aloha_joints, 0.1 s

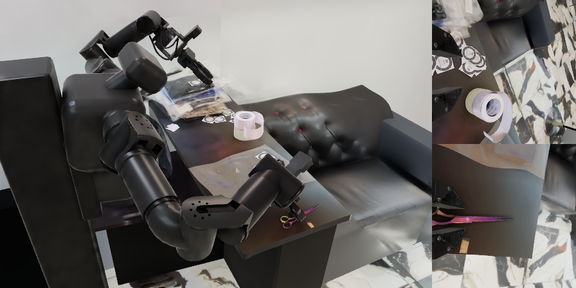R joints -55 -74 54 -115 -107 53 -33, 484 -275 20, 52 17 -84, 30 -95 0, 29. L joints 44 73 83 -124 103 77 5, 403 398 211, 66 -24 -71, -34 -94 0, 45. Camera -24 -1018 844, 26 80 -54, 95 -30 0
[0.765, 1.277, 1.448, -2.170, 1.799, 1.342, 0.081, 0.44, -0.965, -1.291, 0.945, -2.015, -1.866, 0.917, -0.581, 0.29]

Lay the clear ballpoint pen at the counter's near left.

[0.765, 1.277, 1.448, -2.170, 1.799, 1.342, 0.081, 0.44, -0.986, -1.292, 0.937, -2.013, -1.895, 0.939, -0.594, 0.29]
